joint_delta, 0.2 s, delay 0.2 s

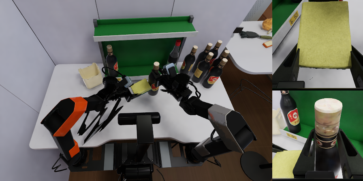R joints 34 89 -48 -35 -5 2, 356 -98 267, 87 49 -11, 49 -87 1, 27. L joints -39 104 -51 -31 -23 10, 314 -9 150, 41 -84 -35, -90 -43 -2, 63. Camera -131 23 838, 54 -3 -84, -2 -100 2

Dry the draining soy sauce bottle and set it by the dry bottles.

R516483470488474505473 L508556616349486503460
